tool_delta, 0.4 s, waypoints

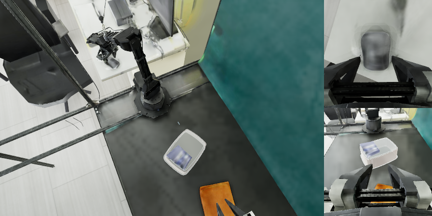R 231 815 -56, -39 26 88, 91 0 41, 28. L -330 1012 762, -5 100 4, 54 0 84, 62. Camera 1042, 0 92 39, 100 0 0

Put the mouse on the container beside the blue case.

R500500500500500500501 L498501514500499500501
